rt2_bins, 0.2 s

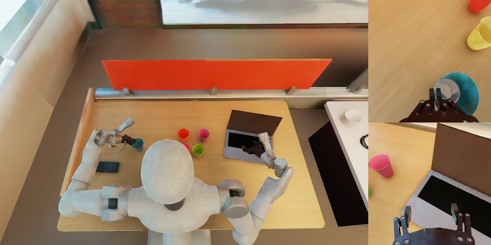R 348 -440 204, 75 30 -59, 36 -93 -1, 71. L 439 274 121, 31 -47 -82, -71 -69 13, 4. Camera -139 -29 1341, 50 -2 -87, -3 -100 0

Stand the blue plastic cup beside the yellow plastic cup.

0 128 128 128 128 128 128 0 139 107 128 128 127 124 255
